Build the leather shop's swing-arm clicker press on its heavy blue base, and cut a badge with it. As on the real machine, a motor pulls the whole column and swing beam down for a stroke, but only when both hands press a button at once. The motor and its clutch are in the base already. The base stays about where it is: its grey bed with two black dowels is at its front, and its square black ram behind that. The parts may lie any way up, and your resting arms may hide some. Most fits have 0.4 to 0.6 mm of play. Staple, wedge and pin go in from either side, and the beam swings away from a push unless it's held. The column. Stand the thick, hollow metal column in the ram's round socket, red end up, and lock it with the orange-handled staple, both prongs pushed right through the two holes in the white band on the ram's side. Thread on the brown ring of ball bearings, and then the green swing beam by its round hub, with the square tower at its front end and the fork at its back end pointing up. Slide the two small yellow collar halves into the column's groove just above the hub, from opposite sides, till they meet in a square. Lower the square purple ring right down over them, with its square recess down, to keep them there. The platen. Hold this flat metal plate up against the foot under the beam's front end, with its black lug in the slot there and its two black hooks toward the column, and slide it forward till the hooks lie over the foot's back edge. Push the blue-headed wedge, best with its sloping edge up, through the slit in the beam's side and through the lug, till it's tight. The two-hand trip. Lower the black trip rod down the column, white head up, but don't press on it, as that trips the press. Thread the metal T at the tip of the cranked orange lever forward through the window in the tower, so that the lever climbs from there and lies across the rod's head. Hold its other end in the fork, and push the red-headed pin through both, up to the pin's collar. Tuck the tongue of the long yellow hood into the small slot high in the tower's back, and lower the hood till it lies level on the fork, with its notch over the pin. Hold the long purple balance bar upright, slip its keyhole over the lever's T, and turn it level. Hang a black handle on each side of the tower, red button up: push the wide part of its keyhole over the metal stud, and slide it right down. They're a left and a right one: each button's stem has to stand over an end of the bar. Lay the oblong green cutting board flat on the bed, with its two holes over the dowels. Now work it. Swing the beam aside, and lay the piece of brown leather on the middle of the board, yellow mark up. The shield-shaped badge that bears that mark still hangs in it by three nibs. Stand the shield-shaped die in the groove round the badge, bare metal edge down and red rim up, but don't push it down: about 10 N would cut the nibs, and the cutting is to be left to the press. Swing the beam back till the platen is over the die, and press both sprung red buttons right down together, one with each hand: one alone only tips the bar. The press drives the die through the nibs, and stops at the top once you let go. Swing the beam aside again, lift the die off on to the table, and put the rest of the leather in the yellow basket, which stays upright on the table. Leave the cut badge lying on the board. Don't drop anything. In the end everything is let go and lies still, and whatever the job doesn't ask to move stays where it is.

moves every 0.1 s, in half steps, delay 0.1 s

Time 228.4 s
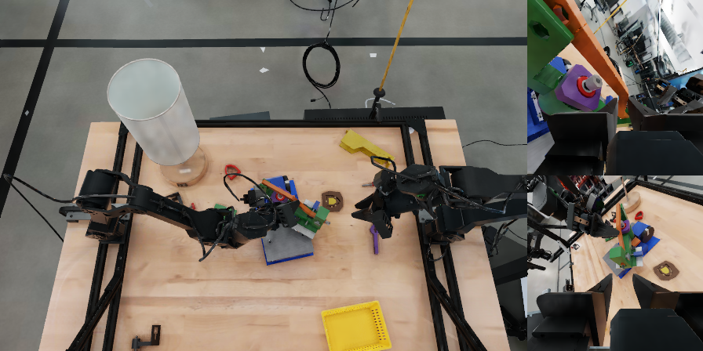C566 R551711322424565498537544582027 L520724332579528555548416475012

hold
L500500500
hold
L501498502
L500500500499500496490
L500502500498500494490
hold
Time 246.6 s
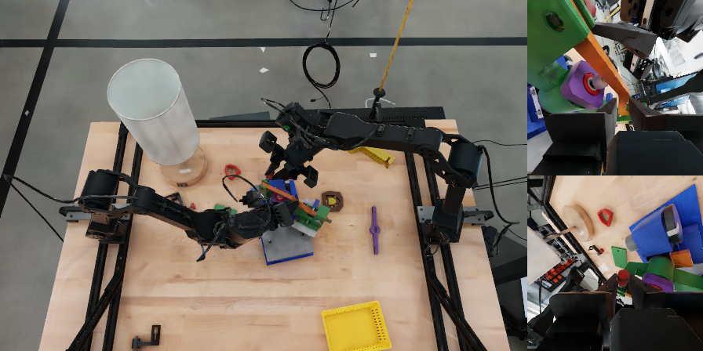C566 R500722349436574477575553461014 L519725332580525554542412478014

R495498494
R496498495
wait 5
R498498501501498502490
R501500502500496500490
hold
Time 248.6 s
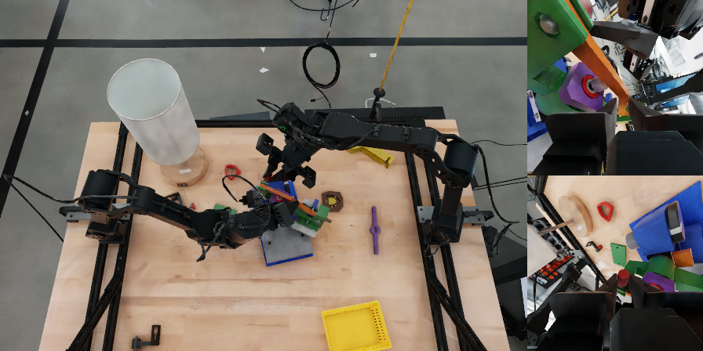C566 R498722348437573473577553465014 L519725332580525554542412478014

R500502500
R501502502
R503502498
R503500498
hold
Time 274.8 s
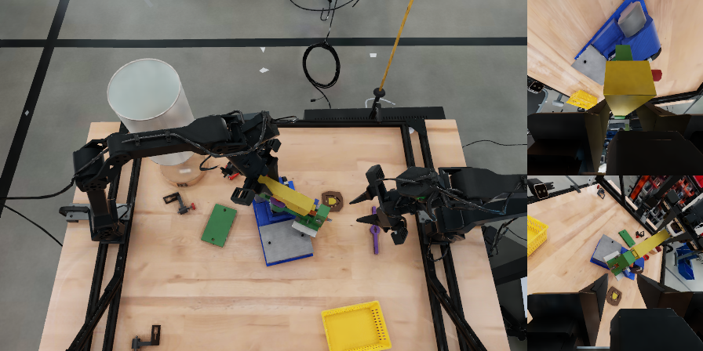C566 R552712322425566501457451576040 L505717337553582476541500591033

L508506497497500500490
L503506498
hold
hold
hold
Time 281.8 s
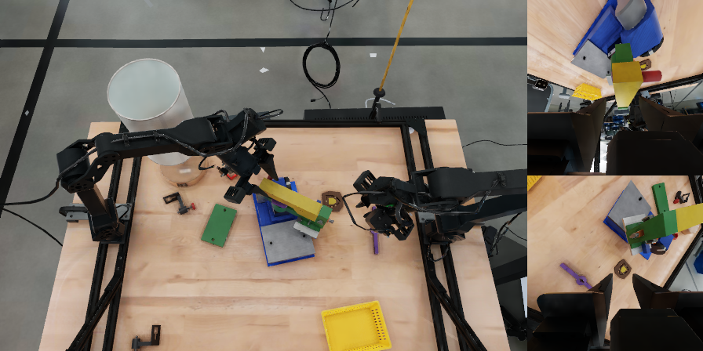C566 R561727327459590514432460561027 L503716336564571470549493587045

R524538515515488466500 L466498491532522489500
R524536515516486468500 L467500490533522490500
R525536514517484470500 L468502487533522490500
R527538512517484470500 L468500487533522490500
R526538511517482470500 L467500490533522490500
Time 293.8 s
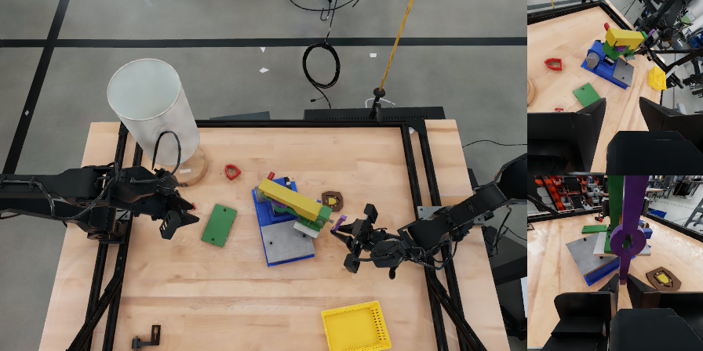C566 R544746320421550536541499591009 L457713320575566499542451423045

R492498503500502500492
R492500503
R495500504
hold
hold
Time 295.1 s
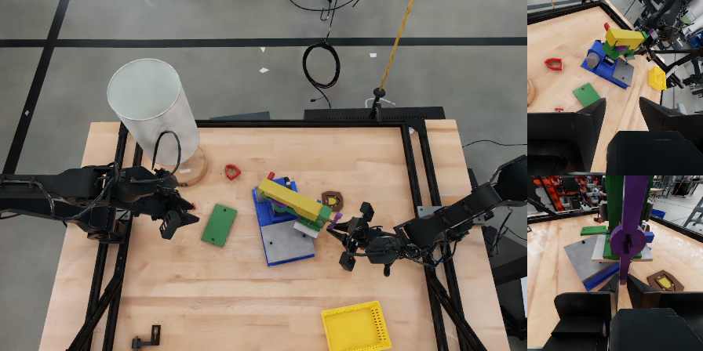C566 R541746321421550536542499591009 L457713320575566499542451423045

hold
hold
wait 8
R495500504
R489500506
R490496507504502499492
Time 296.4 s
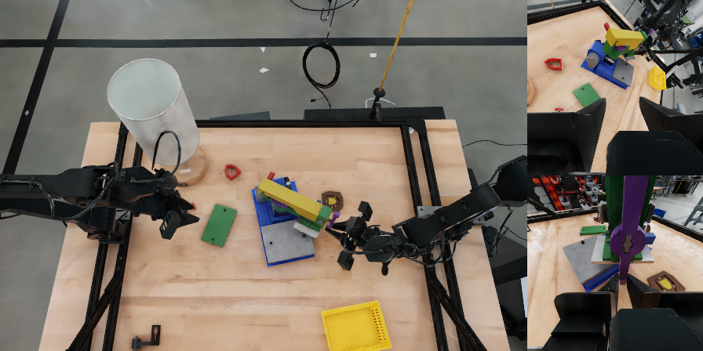C566 R540746322422550536542499591009 L457713320575566499542451423045

R496496505508502497492
R500494507517502492492
R503490510526502488492
R505486514532502486492
R506486515535502484492
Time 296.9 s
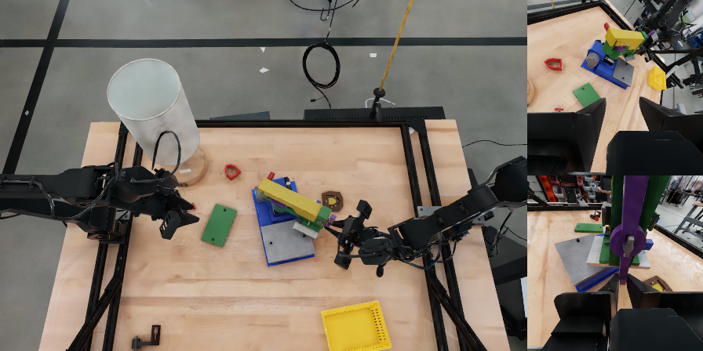C566 R540745323425550544542484589009 L457713320575566499542451423045

R506486515535502484492
R505484514535502484492
R506484515535502484492
R506484515536502485492
R507484512538502484492
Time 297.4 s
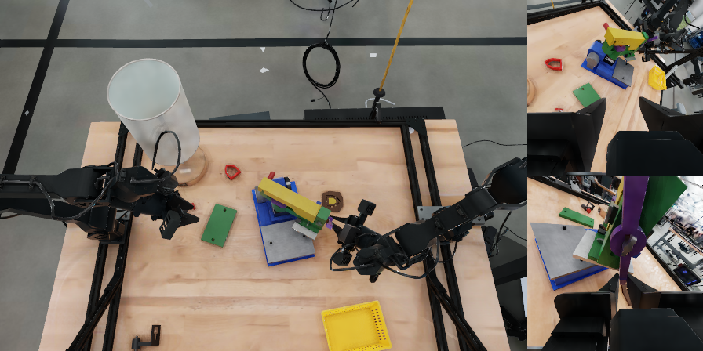C566 R542742327433544560538452579009 L457713320575566499542451423045

R507482512537502482492
R505482514535502484492
R505482514534502485492
R505484514535502484492
R505482514536502485492
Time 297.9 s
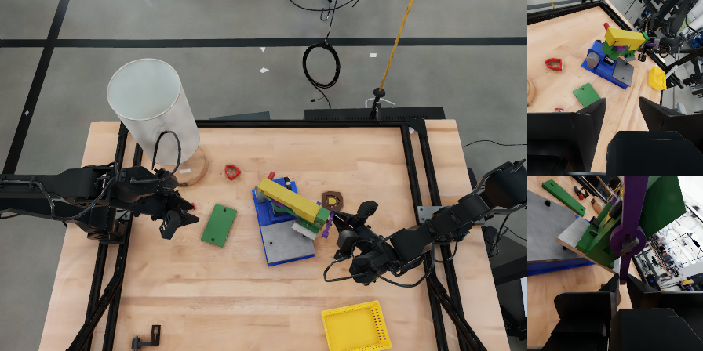C566 R544739331439533572529424559009 L457713320575566499542451423045

R507484512538502484492
R507484512535502484492
R508484514535502484492
R506484515535502484492
R507486512532502483492
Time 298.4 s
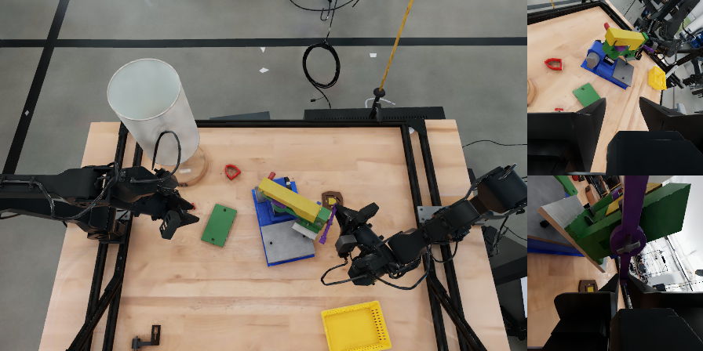C566 R545736334444517581518407532009 L457713320575566499542451423045

R504488509528502487492
R503492508518502491492
R503492508515500494492
R502496503508500497492
R501496502
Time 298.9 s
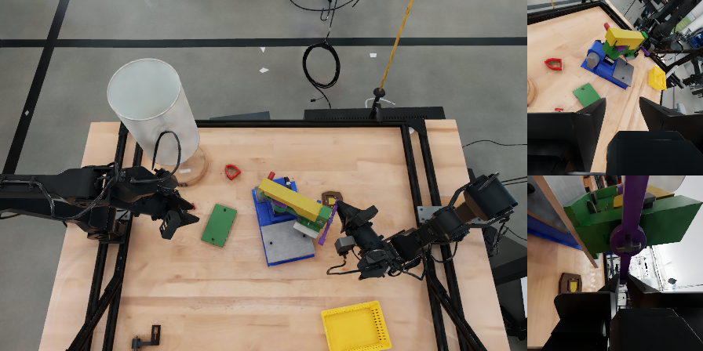C566 R546733336445506583509401513009 L457713320575566499542451423045

hold
hold
hold
hold
hold
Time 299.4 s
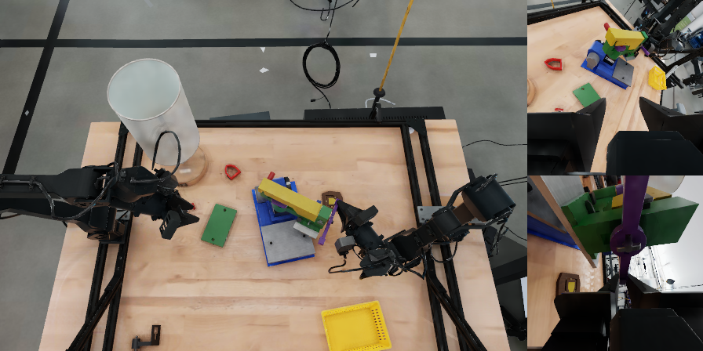C566 R546733336445505583508401512009 L457713320575566499542451423045

R500500500500500500514
R500500500500500500514
R500500500500500500511
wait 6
R505500494
R508500487
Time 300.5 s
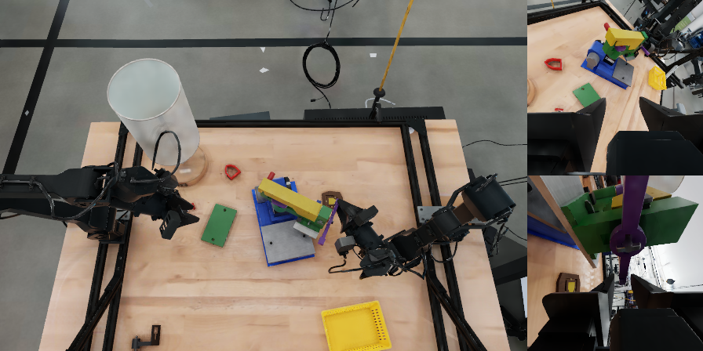C566 R546733336445505583509401512021 L457713320575566499542451423045

R509500488
R506500491
R506498491
R506498491
R507498492
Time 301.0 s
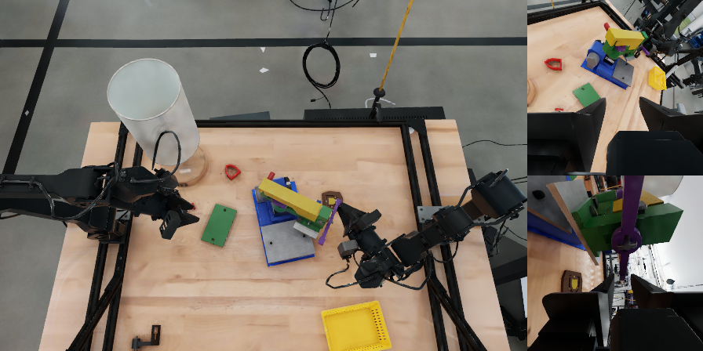C566 R548733334445505583508401512021 L457713320575566499542451423045

R507498492
R506498491
R504498492
R502500496
hold
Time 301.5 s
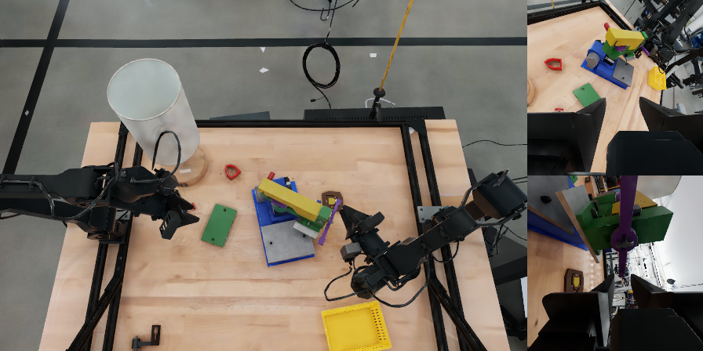C566 R549733332445506583509401513021 L457713320575566499542451423045

hold
hold
hold
hold
hold
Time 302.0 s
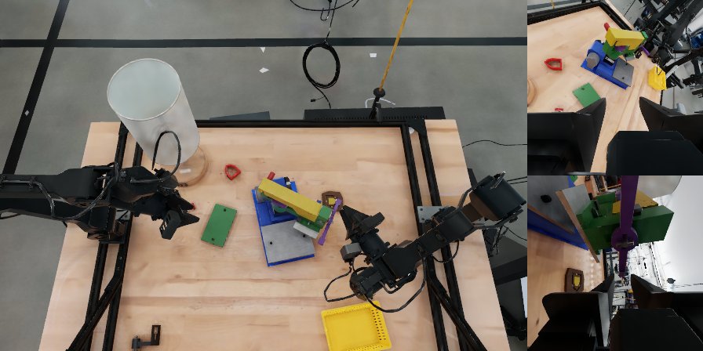C566 R549733332446506584509401513021 L457713320575566499542451423045

hold
hold
R505490496492494499500 L491510482496508508481
R507482492483488498500 L484520462494514515481
R510476487475484494500 L477528445493520520489
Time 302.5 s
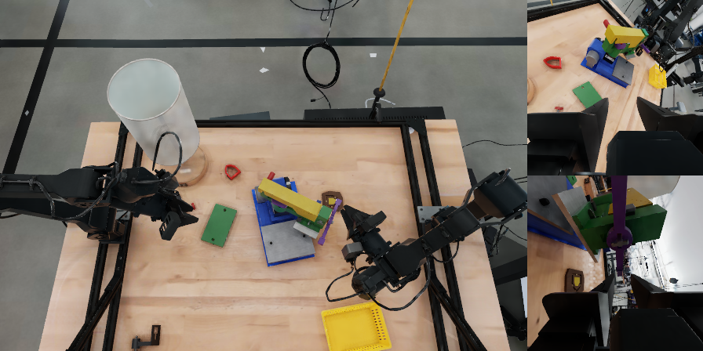C566 R550732331444509582509402517021 L456714318573568496541452423033

R512472486471482492500 L475530439495522524500
R511480492481488494500 L482520459495516516500
R507484492479490496500 L482522459496516518500
R508480491471490494500 L476528448497520522500
R507484492476494495500 L481522457498516517500
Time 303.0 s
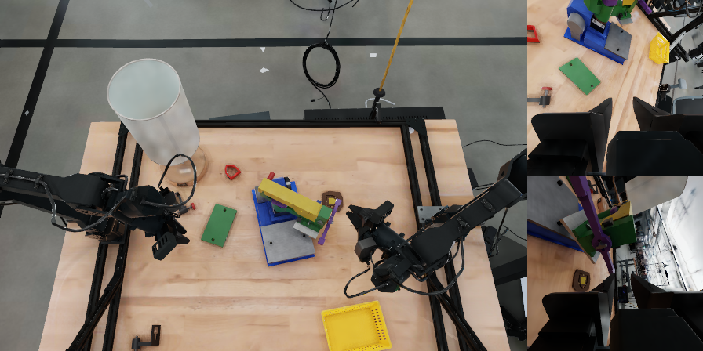C566 R552726328435528571501407537021 L451720305559579482536455418027

R504486492476496495500 L482520459498514517500
R501484492469496498500 L478526447498520521500
R501488494476496498500 L482520459500516517500
R501490494476498498500 L482522459500516517500
R501488494470500497500 L476526448501520522500
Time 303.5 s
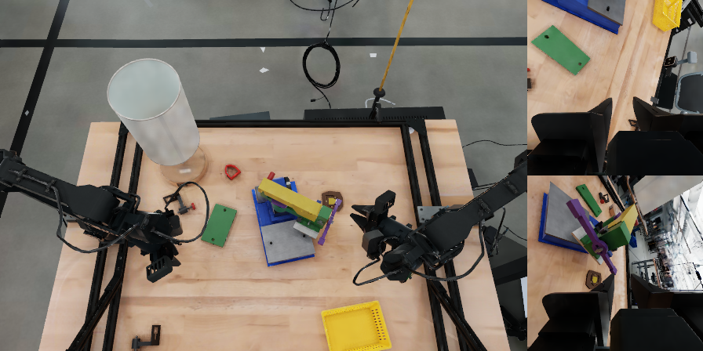C566 R553722327434545560496418556021 L446726294542587474531459414027

R502490496475500496500 L478522457502516519500
R501492494474500499500 L479520458503514518500
R501490494470500500500 L476526448504518522500
R499492496474500499500 L481520457503514518500
R499494496476500501500 L481522457506514518500
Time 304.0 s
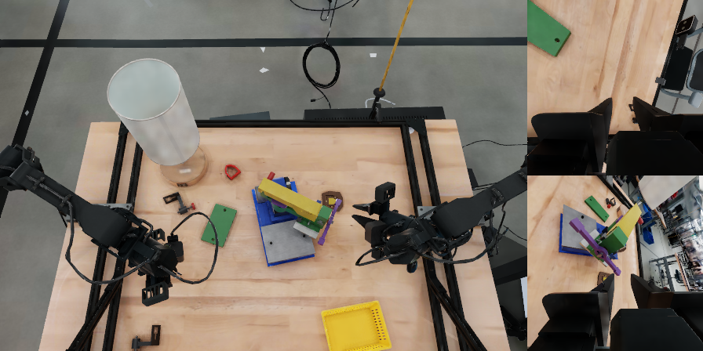C566 R553720325435559548494434575021 L440733282522593472524467409027

R499492496471502502500 L476526448507516522500
R499492496474502502500 L478522454506514518500
R499494496476502501500 L479522456506512518500
R499492496472502503500 L475526446508514521500
R498492497475504504500 L478524454509512518500
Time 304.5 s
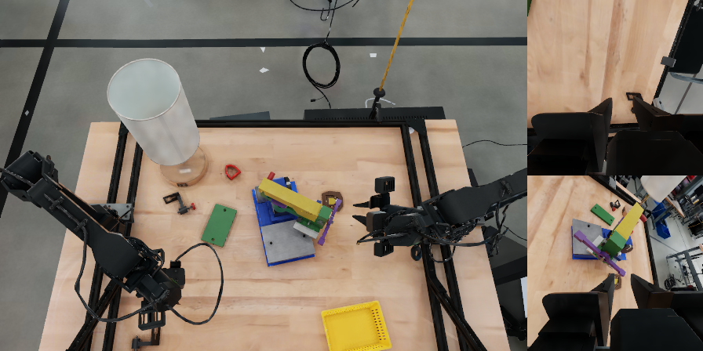C566 R553717324435567535496451587021 L435739271503597476518476405027

R498494494475502504500 L478522454510512517500
R496490495472502506500 L477526445512512519500
R498490497475502506500 L476524451510512517500
R498492497478502507500 L479522456512508516500
R498492497478502507500 L482518459511508514500
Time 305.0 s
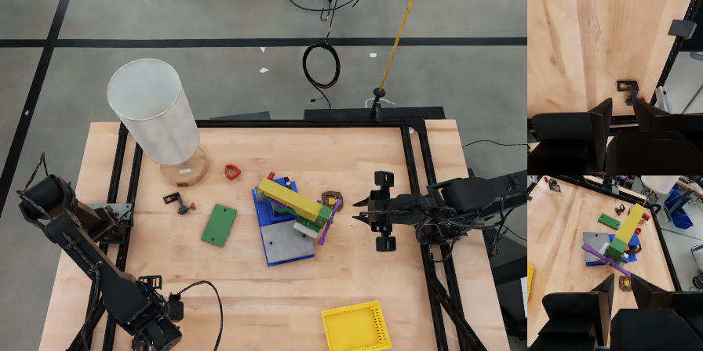C566 R553715323433571521500472596021 L429745259485598486511487401027

R499494496479500506500 L482518463510508513500
R499496496484500505500 L487514472507504510500
R499498498492500503500 L492506483504502505500
R499498498491500502500 L494504485504502505500
R499496498488500504500 L494506485505502504500
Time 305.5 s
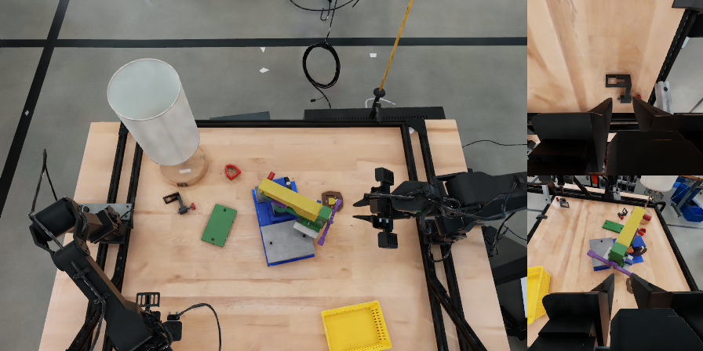C566 R552714323430570512502485599021 L426749252476597493508495400027

R499494498486500505500 L494508485505502504500
R499496498491500504500 L494506489502502503500
R499496498492500503500 L496504491502502503500
R499498498492502503500 L496502491
R499498498492502503500 L497502490502502503500
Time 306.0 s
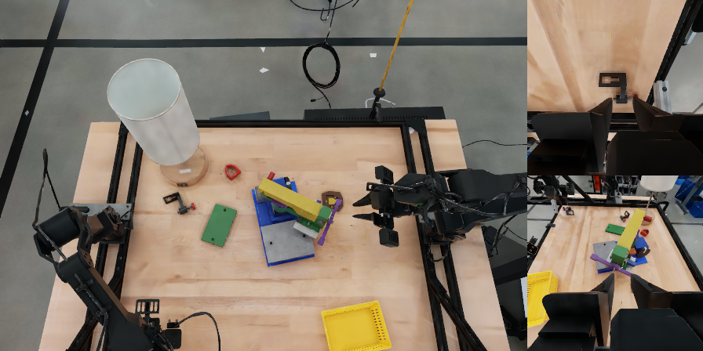C566 R552713322428569506502494600021 L425750249474596496506498400027

L497502492
R500496497492498503500
R499494498485500506500
R499496498489500506500
hold
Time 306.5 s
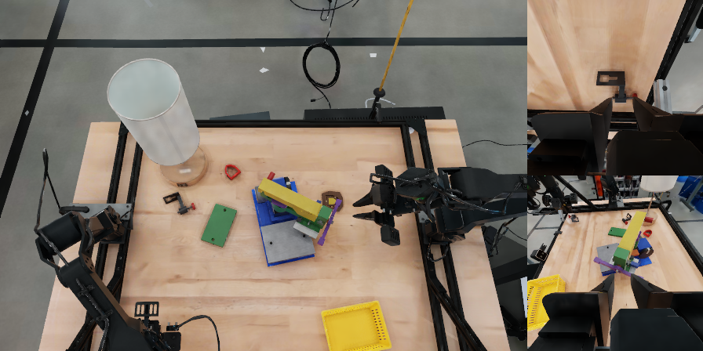C566 R552712322425567500502502600021 L424751248472596498506500400027

hold
hold
hold
L494514499
L492528499
L490528500
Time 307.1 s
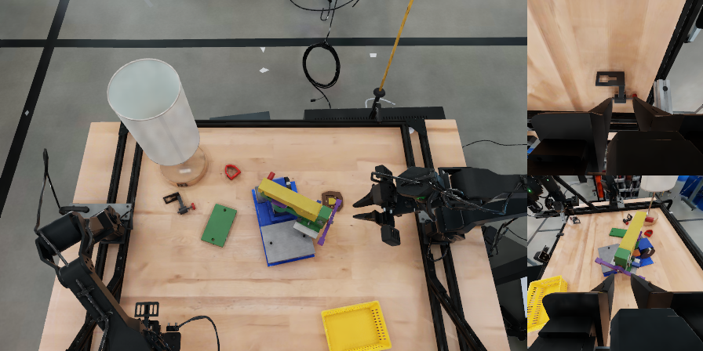C566 R552712321425566500503503600021 L424752248472596498505499400027

L493522500
L494518499
L494518499
L497514500
L497510500
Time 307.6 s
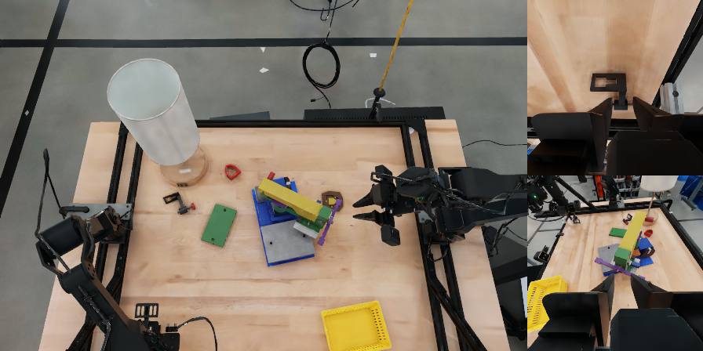C566 R552712321425566500503503600021 L422758248472596498505499400027

L496508501
L496510501
L496512501
L497510500
L497508500
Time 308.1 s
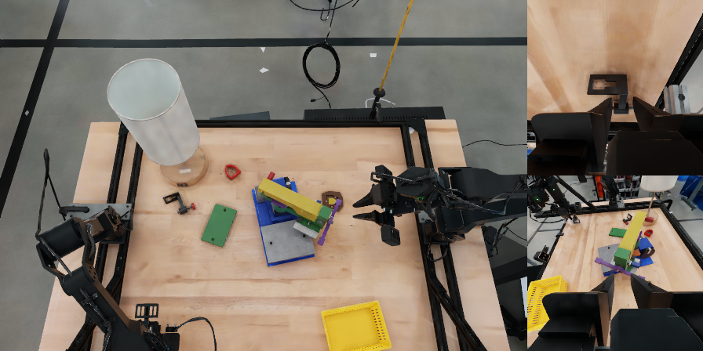C566 R552712321425566500503503600021 L421760248472596498505499400027

hold
hold
hold
hold
L498500501501500502473
L498500501501500502473
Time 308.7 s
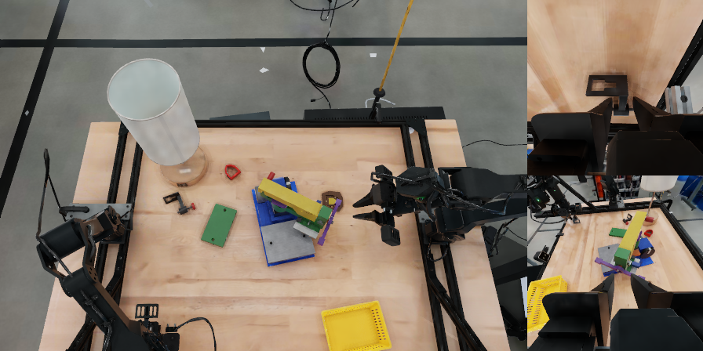C566 R552712321425566500503503600021 L421761248472596498505499400021

L500498500500500500486
L500500500500500500491
L502500499500500500491
L500498500500500500491
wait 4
R484480522507496502512 L500482500
R469462543514494502512 L500464500
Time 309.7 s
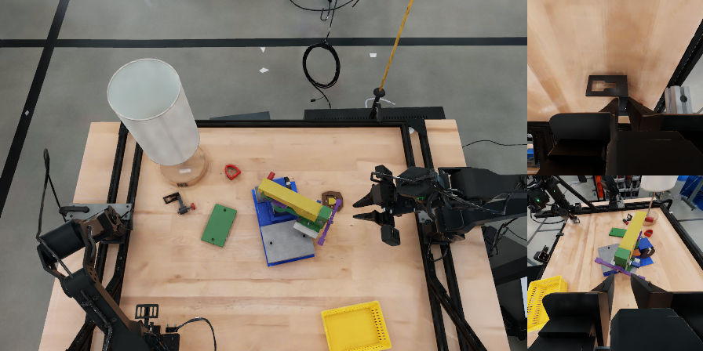C566 R551711322425566501503502600024 L421760248472596498505500400009

R463454550520490503507 L505462504498500497491
R463454548520488503500 L510470510498498494491
R464456549520488503500 L512476513498498494491
R477470532512492503500 L507484510
R477472532512490503500 L516484518497496490491
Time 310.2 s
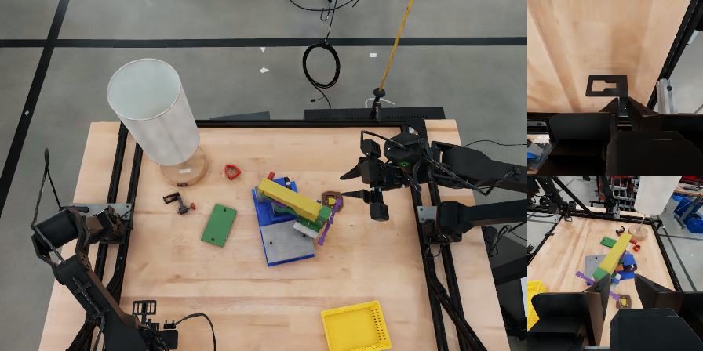C566 R543701334423564505495486599032 L423752249474597496507498400010

R470464540518486504500 L528480527495494484491
R464456549522484506500 L534474532494492479491
R477472530512490503500 L520484520495496486491
R477472530512488503500 L525482526495494484491
R470464540518484504500 L539476538495490476491
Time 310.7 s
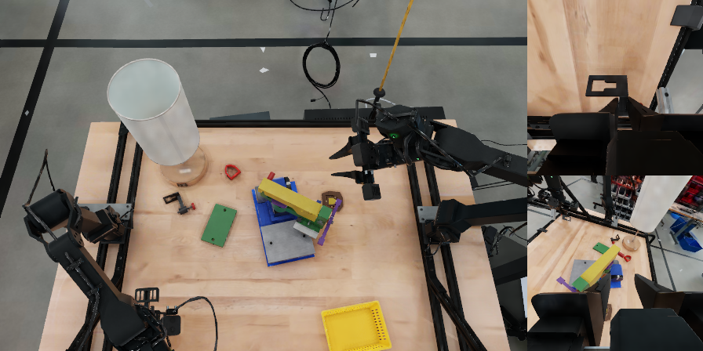C566 R536693343421561505486474596032 L428748255486599492511494401010

R472464539519484506500 L538476537496490478491
R477472530514488505500 L539476538495488476491
R481476524512490503500 L544472542494486472491
R486484518510492503500 L535478534496488478491
R493492508506496501500 L536476535498488477491
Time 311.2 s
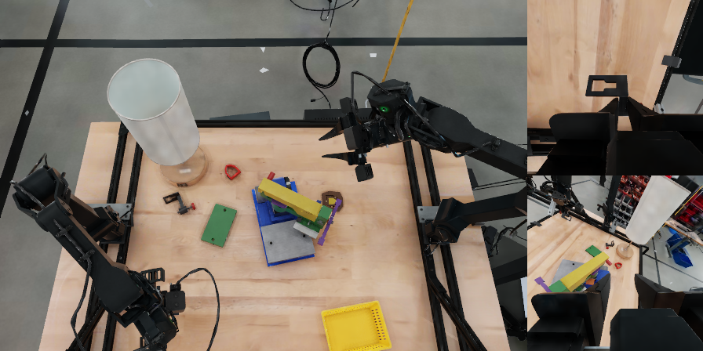C566 R530686351418557503476461589032 L438741265509599488519486403010

L541472542496486475491
L535478534497488480491
L534476535499486478491
L541472542498484474491
L535476534499486478491
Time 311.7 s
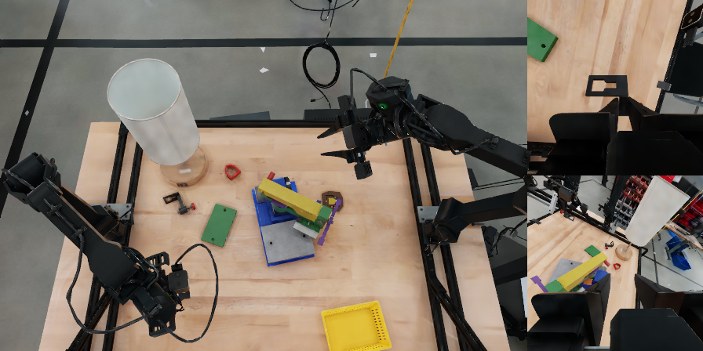C566 R530685352418557503475460588032 L447735274528595487526480406010

L532478533499486478491
L538472541498482474491
L531478534500486480491
L532476533500486480491
L541470542499482476491
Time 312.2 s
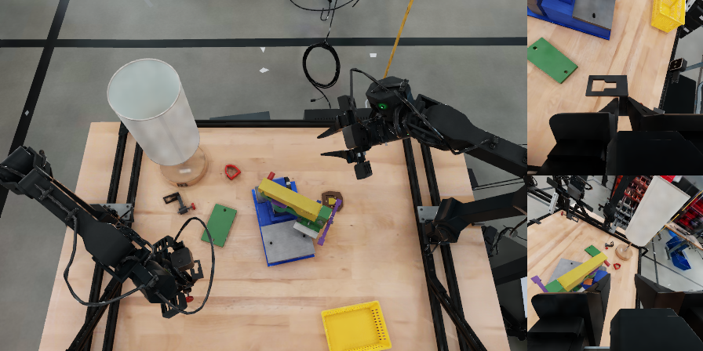C566 R530686352418557503475460588032 L455729283547588492534473410010

L532478533500484480491
L531478532501484482491
L538472541500480477491
L531478534501484482491
L531476534501484482491
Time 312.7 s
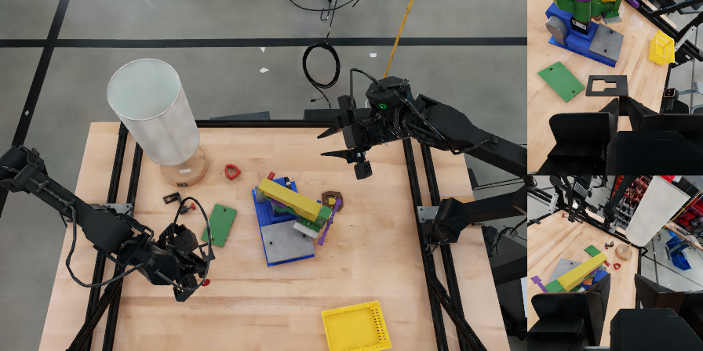C566 R530685352418557503475460588032 L464723292563577500541466415010

L538472541500480477491
L530478533501484482491
L530476533501482482491
L538470541500478477491
L530478533501482482491
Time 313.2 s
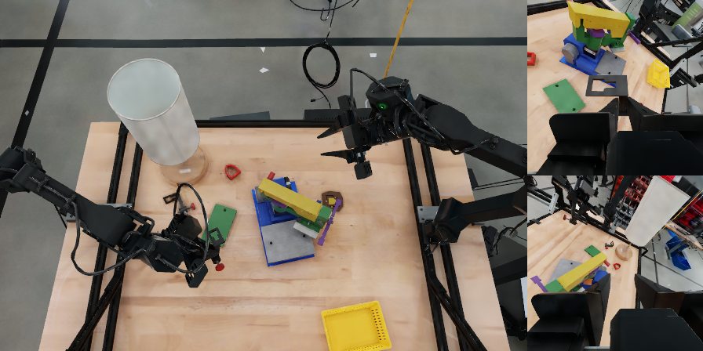C566 R530685352418557503475460588032 L472717300574566511547460421010

L530478533502482483491
L537472542502478479491
L528478534502484483491
L528476531502482483491
L535472541502476479491
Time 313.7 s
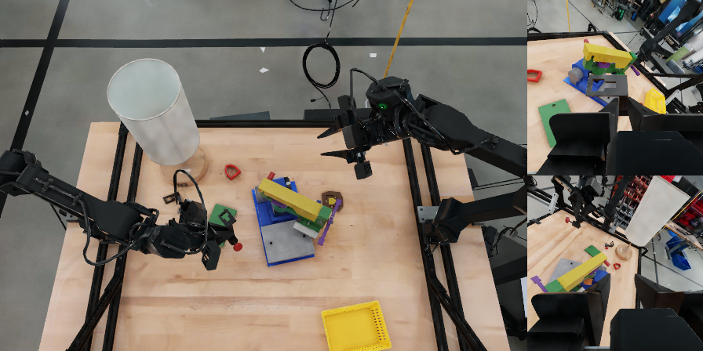C566 R530685352418557503475460588032 L480711309581553525552453429010

L530478533500482483491
L528478534502482483491
L537472542502476479491
L527476532501482484491
L528474534501482484491
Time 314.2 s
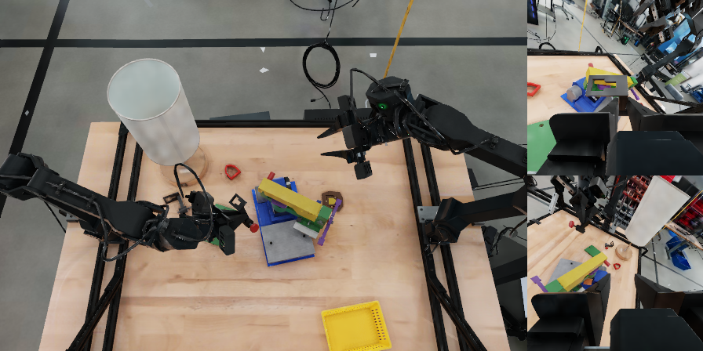C566 R530685352418557503475460588032 L488705319583539541556445438010

L537472540502476479491
L527478532501480484491
L527478532501482484491
L537470542502476479491
L530478533501482484491
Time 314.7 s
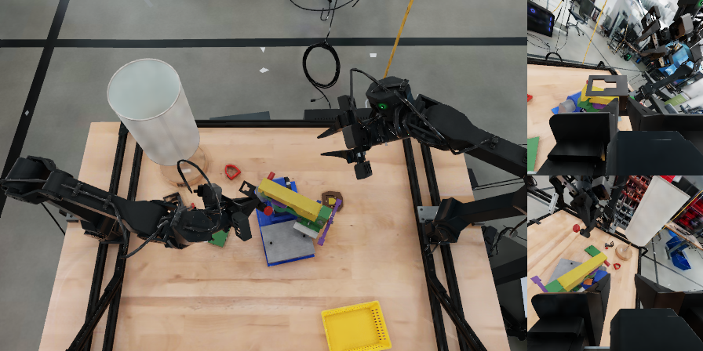C566 R530685352418557503475460588032 L496700327580527554557438447010

L527476532501480484491
L537472542500474480491
L527478532501480484491
L527480532501482484491
L535474541500476480491
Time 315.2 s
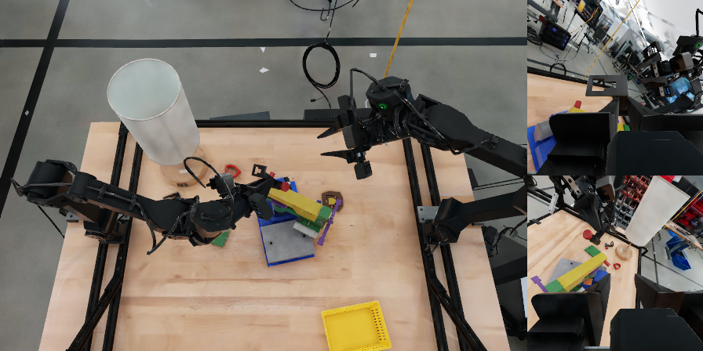C566 R530685352418557503475460588032 L503694336571515568557430457010

L527480532499482486491
L524480532499480486491
L529480536500478483491
L525482534498480484491
L520488527499484488491
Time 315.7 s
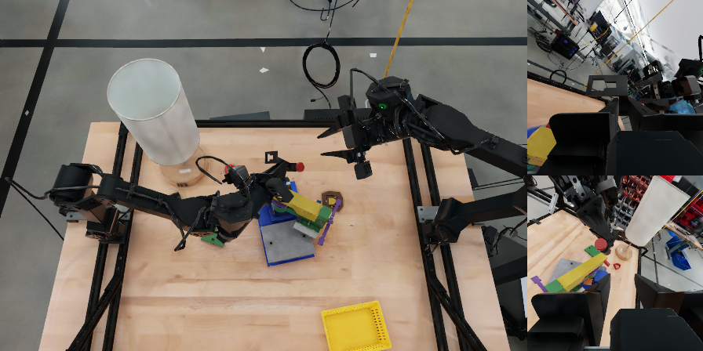C566 R530685352418557503475460588032 L511689345559506580553422467010

L521494524499486488491
L521496524500486490491
L516496521498488491491
L510498513500492493491
L507498510499494496491
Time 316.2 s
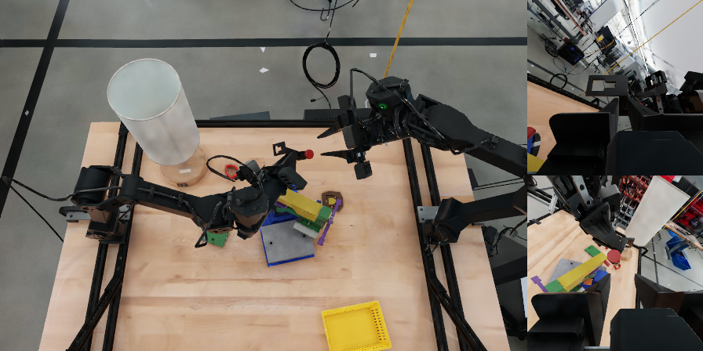C566 R530685352418557503475460588032 L515688350550502586550418473010

L507500510500494497491
L507498510499494496491
L508500507499496496491
L506498508499496496491
L507498510500496497491
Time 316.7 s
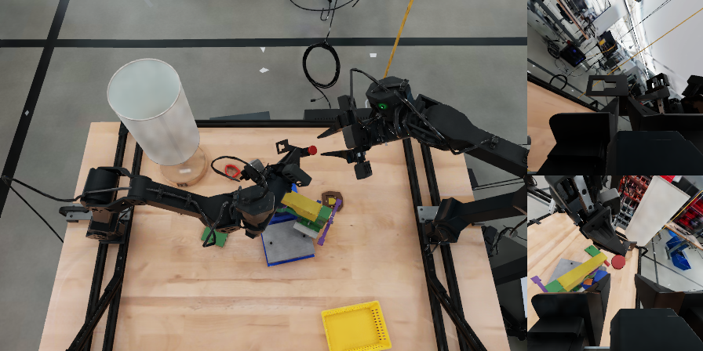C566 R530685352418557503475460588032 L517688352547500588548416475010

L506498508500496497491
L501500504
L501502502
L500500500
hold
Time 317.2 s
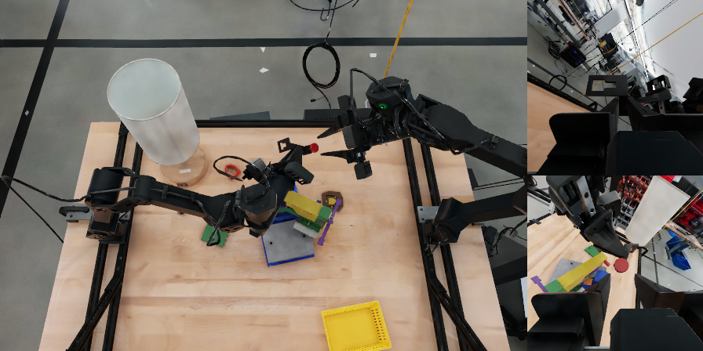C566 R530685352418557503475460588032 L518688353545499589547415476010

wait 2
R487512500498500501500
R476518498497502500500
R477518500
R483512500
R484510502
R484510499
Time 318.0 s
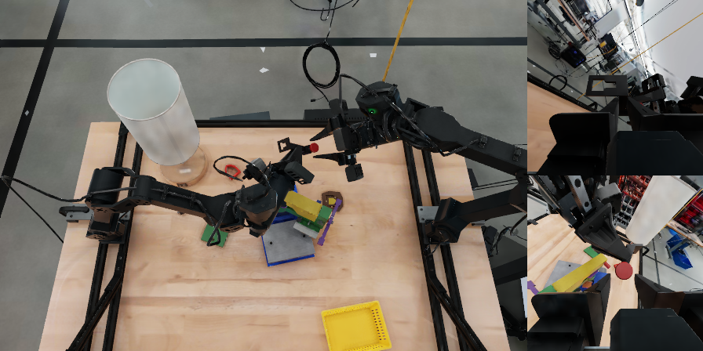C566 R525689352418558503476461589032 L518688353545499589547415476010

R487508500
R492508499
R493506500
R493504500
R493506500
